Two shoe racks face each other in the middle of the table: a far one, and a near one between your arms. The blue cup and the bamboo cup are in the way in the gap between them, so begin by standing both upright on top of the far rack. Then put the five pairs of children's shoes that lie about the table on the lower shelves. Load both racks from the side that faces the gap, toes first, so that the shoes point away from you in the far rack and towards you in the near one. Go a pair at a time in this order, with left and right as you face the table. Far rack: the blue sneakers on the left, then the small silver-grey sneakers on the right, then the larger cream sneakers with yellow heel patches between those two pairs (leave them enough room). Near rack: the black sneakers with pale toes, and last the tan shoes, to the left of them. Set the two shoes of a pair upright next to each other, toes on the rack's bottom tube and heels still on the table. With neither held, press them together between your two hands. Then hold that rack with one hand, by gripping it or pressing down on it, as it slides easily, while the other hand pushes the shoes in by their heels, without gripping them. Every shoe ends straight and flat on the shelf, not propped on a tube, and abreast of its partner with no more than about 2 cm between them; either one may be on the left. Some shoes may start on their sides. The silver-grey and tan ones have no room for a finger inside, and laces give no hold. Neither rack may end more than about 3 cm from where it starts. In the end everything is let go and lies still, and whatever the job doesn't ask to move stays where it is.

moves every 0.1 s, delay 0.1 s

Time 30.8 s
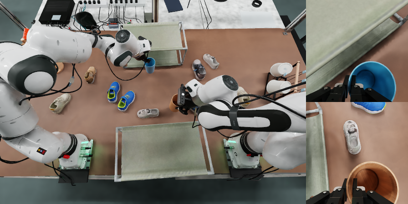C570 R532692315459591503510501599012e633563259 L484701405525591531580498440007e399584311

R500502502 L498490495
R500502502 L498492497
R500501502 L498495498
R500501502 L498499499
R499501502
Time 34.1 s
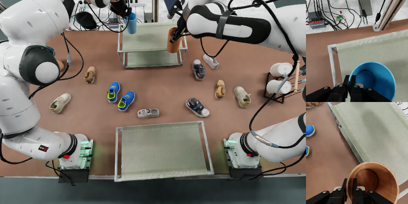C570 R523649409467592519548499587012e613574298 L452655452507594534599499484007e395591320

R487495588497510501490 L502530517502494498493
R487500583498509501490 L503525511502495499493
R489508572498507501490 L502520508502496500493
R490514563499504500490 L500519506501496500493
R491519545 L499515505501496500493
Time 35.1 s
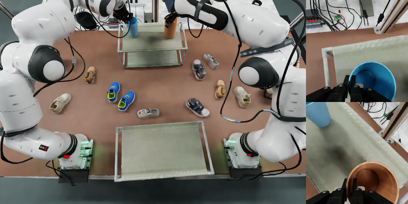C570 R519662444469593520560503580011e601602326 L453665455508593535599497485007e395595323

R497500501 L498506504501496501493
R498500500 L500505504
R498500500 L501503503
R498500500 L501501502
R498500499
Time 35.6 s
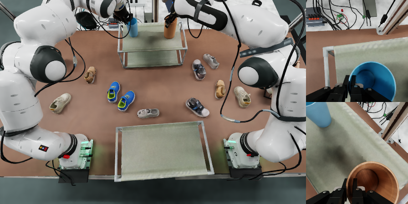C570 R519662444469593521560502580011e601602326 L452666455507593536599497489007e396595324

R498500499 L499500502
R498500499 L499500502
R498500499 L499500502
L499500502
hold
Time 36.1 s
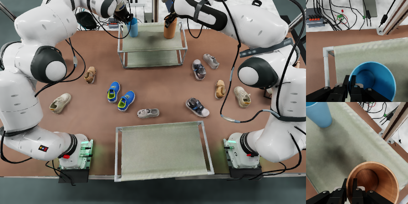C570 R519662444469593521560502580011e601602326 L452666455506593536599498489007e396595324

hold
hold
hold
hold
hold
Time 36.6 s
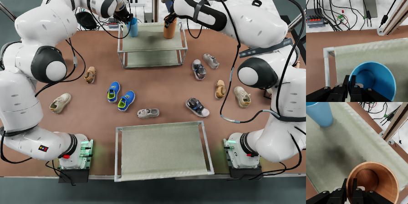C570 R518662444469593521559502581011e600602326 L452666456506593537599498489007e396595324

hold
hold
hold
hold
hold
hold
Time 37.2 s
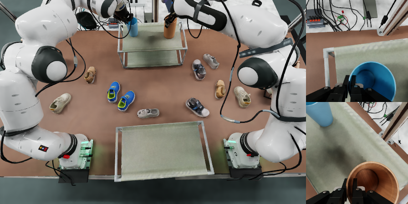C570 R519662444469593521559501581011e600602326 L452666456506593537599498489007e396596324

hold
R499500499499500501524 L499500499499500500529
R499500499499500501524 L499500499499500500529
R499500499499500501524 L500500499500500500529
R499500499499500501513 L501499500500500500519
L501499500500500499506
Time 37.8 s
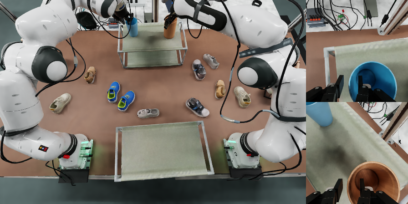C570 R519662444469593521559502581035e600602326 L452667456506593536599498489033e396596324

hold
hold
hold
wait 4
R500496499 L501495498
R501493498 L500492497
